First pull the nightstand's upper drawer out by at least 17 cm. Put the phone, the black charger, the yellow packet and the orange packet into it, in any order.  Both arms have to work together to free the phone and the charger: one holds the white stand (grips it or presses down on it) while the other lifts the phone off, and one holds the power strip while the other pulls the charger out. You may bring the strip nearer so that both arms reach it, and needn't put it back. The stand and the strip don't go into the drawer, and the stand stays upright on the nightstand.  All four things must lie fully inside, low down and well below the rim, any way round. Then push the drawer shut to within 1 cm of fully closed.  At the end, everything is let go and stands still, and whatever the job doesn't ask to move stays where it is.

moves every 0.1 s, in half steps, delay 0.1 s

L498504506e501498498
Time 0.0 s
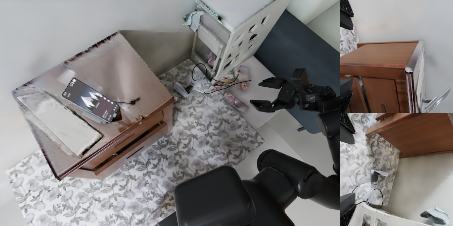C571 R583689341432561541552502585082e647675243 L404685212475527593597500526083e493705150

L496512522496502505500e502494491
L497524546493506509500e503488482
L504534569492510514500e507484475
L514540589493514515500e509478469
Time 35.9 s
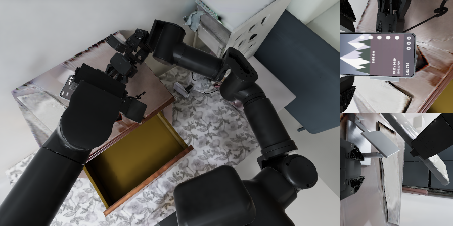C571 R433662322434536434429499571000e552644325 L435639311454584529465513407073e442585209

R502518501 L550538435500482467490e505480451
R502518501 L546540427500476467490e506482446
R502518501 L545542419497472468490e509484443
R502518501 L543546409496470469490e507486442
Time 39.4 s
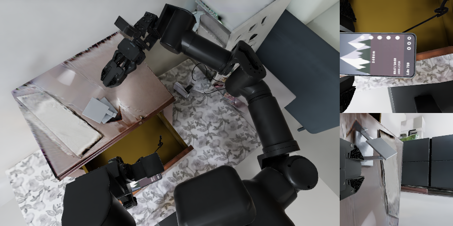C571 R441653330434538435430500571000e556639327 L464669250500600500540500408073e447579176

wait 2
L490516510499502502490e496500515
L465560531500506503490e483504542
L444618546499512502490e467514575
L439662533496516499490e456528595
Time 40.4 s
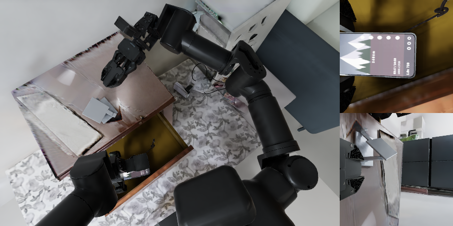C571 R441654330434538435430500571000e556639327 L450708258499600501525502403073e437586197

L501510498
hold
hold
hold
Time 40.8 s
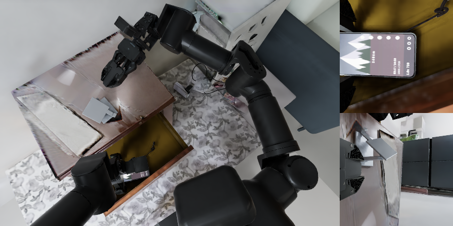C571 R441653330434538435430500571000e556639327 L450711258500600500524500403073e436587200

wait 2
R500498500500500500540 L501500498500500500514
R500500500500500500540 L501500498500500500510
R500500500500500500540 L500500500500500500509
R500500500500500500537 L500500500500500500506
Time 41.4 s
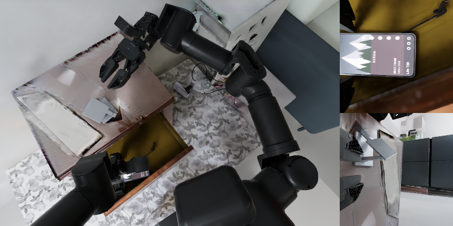C571 R441653330434538435430500571030e556639327 L450711257500600500524500403078e436587200

R500500500500500500525
R500500500500500500515
R500500500500500500506
hold
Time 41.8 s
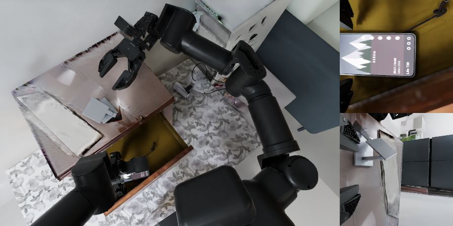C571 R441653330434538435430500571060e556639327 L450711257500600500524500403083e436587200

hold
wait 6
L503480502500496500500e505492491
L509428507500490503500e515478464
L523364510504486505500e531464430
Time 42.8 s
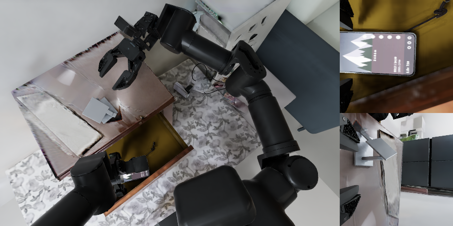C571 R441653330434538435430500571061e556639327 L450708256500600498527498404083e437586197

L548324500506484502500e542460406
L567322476506486499500e546466399
L566350467507490501500e540478409
L548404474506496502500e528490441
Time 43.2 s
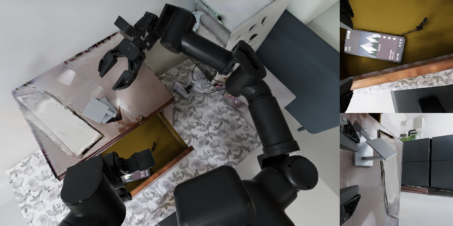C571 R441653330434538435430500571061e556639327 L460677252501600498539498408082e444580182

L523458490e512496474
L507488501
L502496501
L502496501
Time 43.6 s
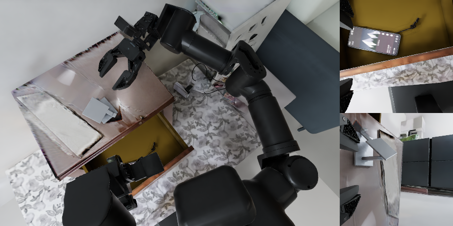C571 R441653330434538435430500571061e556639327 L464669249500600500540500409082e447578176

L503496502
L503496502
hold
hold
hold
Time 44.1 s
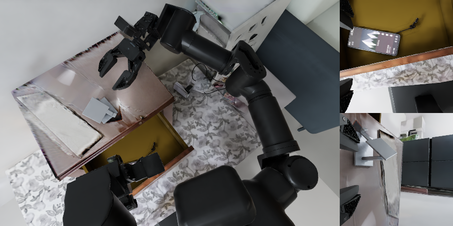C571 R441653330434538435430500571061e557639327 L464669250500600500540500408082e447578175

hold
R504500524496510502500e515508504
R522500583486534502500e549524515
R558506654477560500500e590538521
R601516700475578496500e619544519
R635526701479578491500e625542508
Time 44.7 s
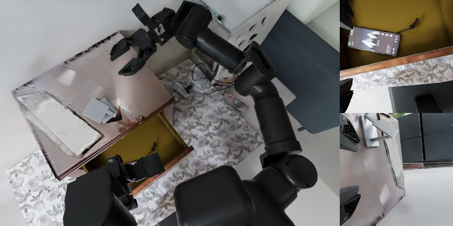C571 R452655359413532462463511592061e571644330 L464669250500600500540500408082e447578175

R642528663486566489500e607530499
R600518600492542491500e571516497
R540504533497514498500e527506498
R504498501
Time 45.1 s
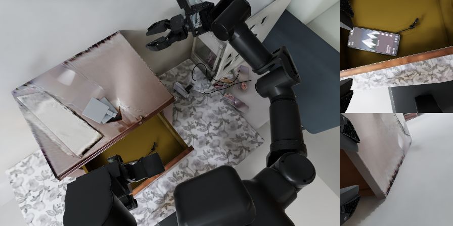C571 R472660382407536489496519598061e587649330 L464669250500600500540500408082e447578175

hold
hold
hold
R499516504500504497500e500506500
R501566516496512489500e497524498
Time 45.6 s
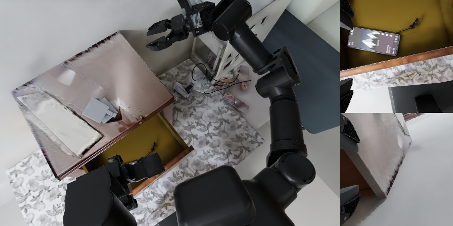C571 R473660382407536489496519598061e587650330 L464669250500600500540500408082e447578175

R509634527493522477500e493546492
R525696532489532466500e494566488
R549736528487538457500e496582479
R578760517490540451500e499590472
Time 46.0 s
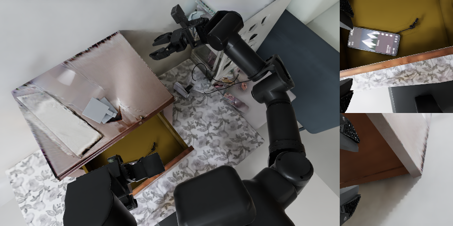C571 R477690390415553505519522596061e587659328 L464669250500600500540500408082e447578175

R607764502490540447500e505594464
R633752485492538445500e510590457
R643720469492532448500e513582454
R639680464493526454500e514568455
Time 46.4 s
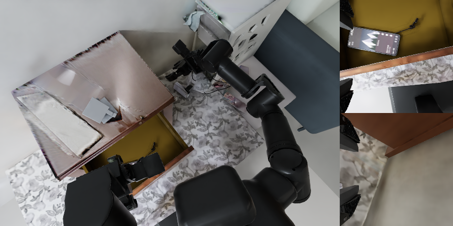C571 R501742391446581523553511584061e588677321 L464669250500600500540500408082e447578175

R614630464495520464500e514550463
R572574472499512479500e511530476
R525526487501504493500e506512489
R502504497
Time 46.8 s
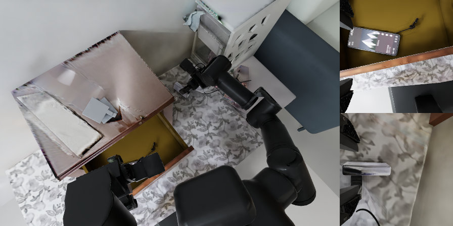C571 R521765385469591527564500577061e590686315 L464669250500600500540500408082e447578175

hold
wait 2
R494508505e493498502
R482534514499504504500e476502502
R470566522499506507500e457506500
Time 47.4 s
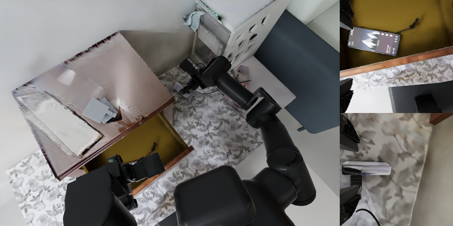C571 R520766386468591527565500576061e589686314 L464669250500600500540500408082e447578175

R470586525501506506500e446508498
R479586524503504502500e444506497
R490570520504504501500e452504496
R500544513506502499500e470502497
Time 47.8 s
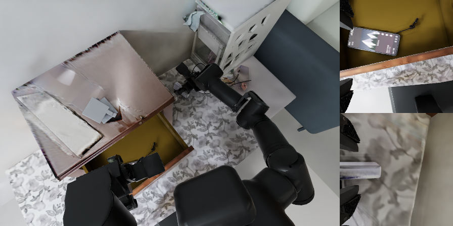C571 R513781391465589530567501574061e579688314 L464669250500600500540500408082e447578175

R502518507e488500499
R502504501
hold
hold
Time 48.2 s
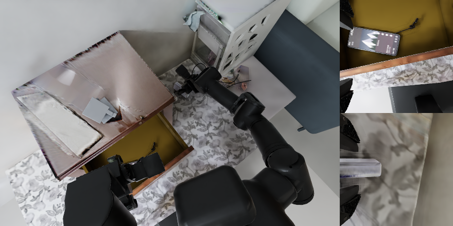C571 R513785393465588532567500574061e576688314 L464669250500600500540500408082e447578175

hold
hold
R503502500498500499460 L500500500500500500464
R502502501498500499460 L500500500500500500464
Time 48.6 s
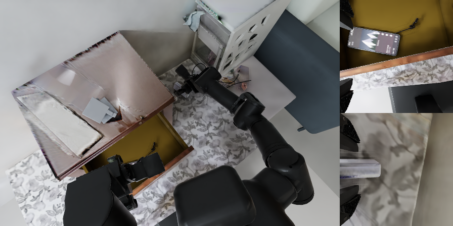C571 R513785393465588532567500574058e576688314 L464669250500600500540500408081e447578175

R499500502500500500460 L500500500500500500467
R497498500500500500463 L500500500500500500479
R500500500500500500469 L500500500500500500493
R500500500500500500469
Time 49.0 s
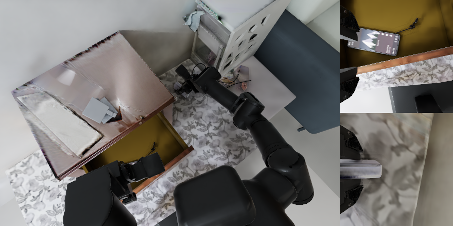C571 R513785393466588532567500574032e576688314 L464669250500600500540500408047e447578175

R500500500500500500469
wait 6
R485474516504496505490e504494505
R447406555515486519490e514474521
R398304598530472536490e532446540
R365208605542454547490e545420553
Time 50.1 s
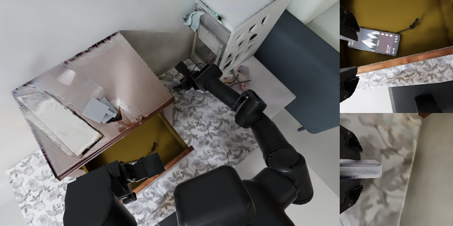C571 R507774398456583534562501578032e578685316 L464669250500600500540500408047e447578175

R411298560530468530490e530444533
R419276523532462530490e540436531
R413216465537436534490e567412531
R435264483532454527490e546428526
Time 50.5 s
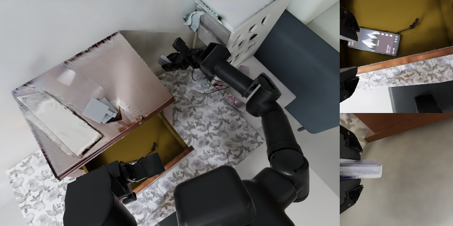C571 R487726407426560531535495593032e587672323 L464669250500600500540500408047e447578175

R459280435533450523490e552428515
R486284358532428517490e582414505
R491320407528450516490e555434504
R512358390524454511490e553442493
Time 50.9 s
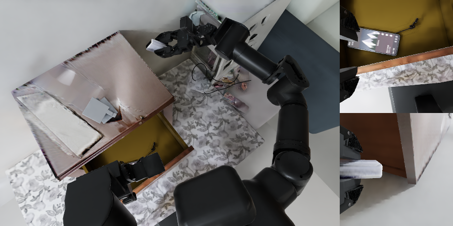C571 R480678392409540508498476597032e601655326 L464669250500600500540500408047e447578175

R543384336522440504490e573438484
R557362332525438510490e578436474
R555412368521454506490e558456477
R537462420512474501490e536478483
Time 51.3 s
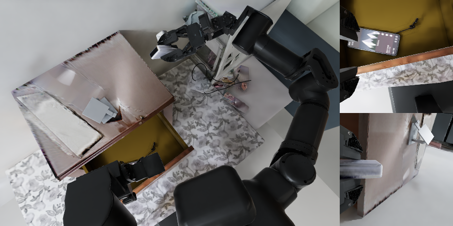C571 R489655362410537478463462585032e613644324 L464669250500600500540500408047e447578175

R516484467504490501490e513492493
R502494491
R498496499
R498494499
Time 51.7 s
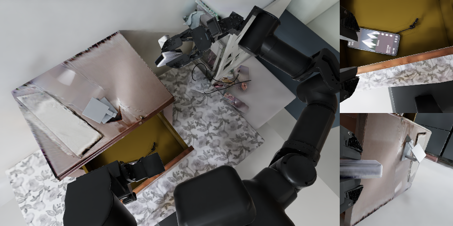C571 R492652355412538472457459580032e616641322 L464669250500600500540500408047e447578175

R500494500
R500494500
R498496499
R500496500
hold
R484488455510482500490e487496507
R457476340538440497490e458484521
R456482218571392490490e423462534
R503514173599362483490e399436536
R562556234614364477490e397418522
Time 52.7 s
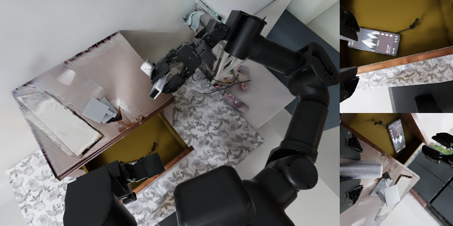C571 R487650316437558447423442527032e606636326 L464669250500600500540500408047e447578175

R585572341607388477490e413416508
R564552431573430484490e444440500
R526522482531474493490e478474498
R506506499507496498490
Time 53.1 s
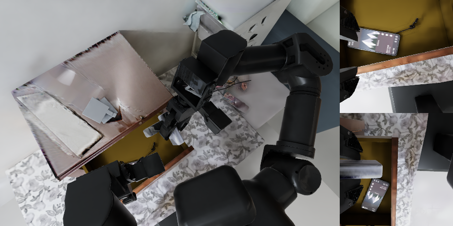C571 R500660287479592468428463441032e591623328 L464669250500600500540500408047e447578175

R500504503
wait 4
L510490520509500495500e495504496
L533454571532498485500e484514488
L561404623556496473500e476522479
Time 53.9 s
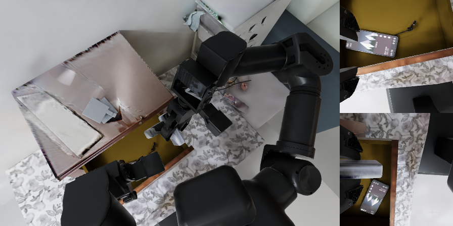C571 R500661287480593469428465440032e591623328 L466667253503600506541504409047e446579175

L573362638569494467500e473528476
L566350614563494468500e476528476
L543386569543496477500e482520484
L518450526517498491500e492510494
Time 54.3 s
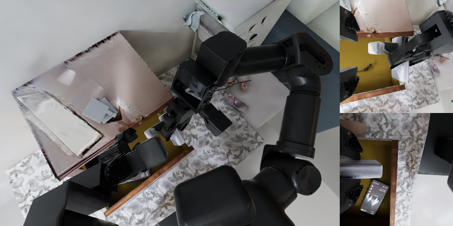C571 R500661287480593469428465440032e591623328 L478641277521586547549533419047e442584170

L505490504
hold
hold
hold
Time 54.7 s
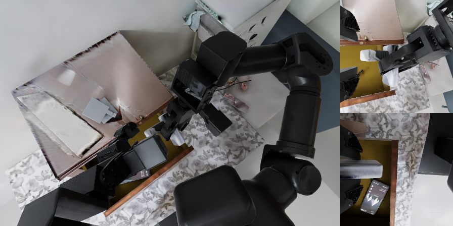C571 R500661287480593469428465440032e591623328 L480638279523583551550535421047e441584171

L507518513e501496511
L521558539500502500500e509480537
L531594552e519470558
L519592538495500496500e516476551
L503550512e507490523
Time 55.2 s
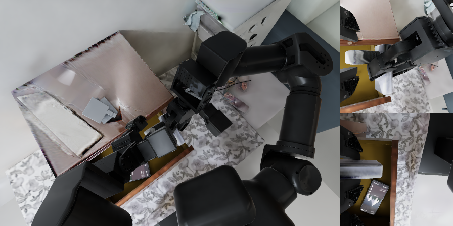C571 R500661287480593469428465440032e591623328 L485648287523582552549536421047e443581177

L494516501
L496504499
L496504499
L496504499
L496504499
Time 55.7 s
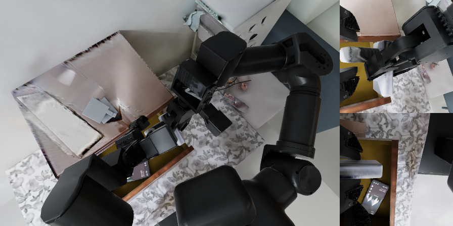C571 R500661287480593469428465440032e591623328 L485652288524582551549535420047e444580179

L498504499
hold
hold
L499500502500498500460
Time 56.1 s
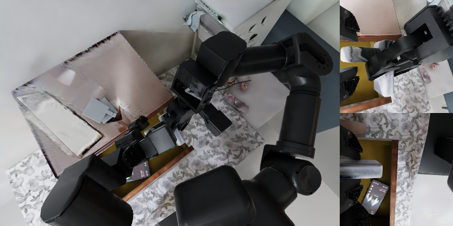C571 R500661287480593469428465440032e591623328 L485652288524583551549535420047e444580179

L500500500500498500460
L498500499499500502462
L497500500500500500474
L497500500500500500474
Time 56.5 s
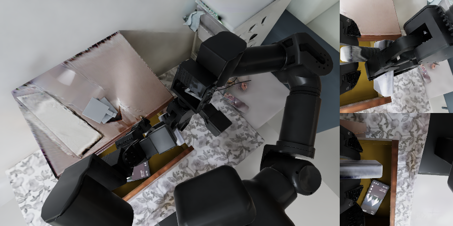C571 R500661287480593469428465440032e591623328 L485652288524583551550534420027e444580179

L499500502500500500474
L492498497
L488494493
L488496493
L488496493
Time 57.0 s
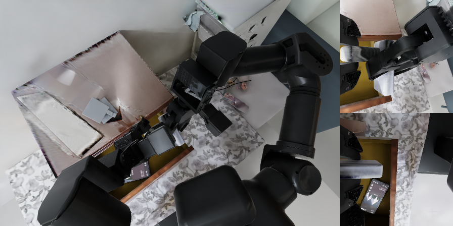C571 R500661286480593469429464440032e591623328 L484652287525583551549534420027e444580178

R503502502 L486496492
L493494492
L493496492
L495496494
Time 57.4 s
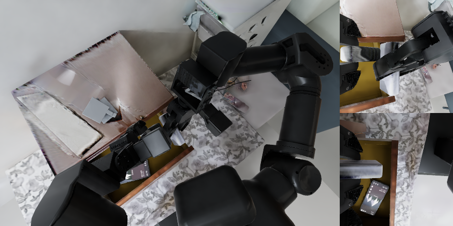C571 R500661287481593469428465440032e591623328 L482651286524583551550535420027e443581176

L496498495
L492492491
L487486485
L487484487
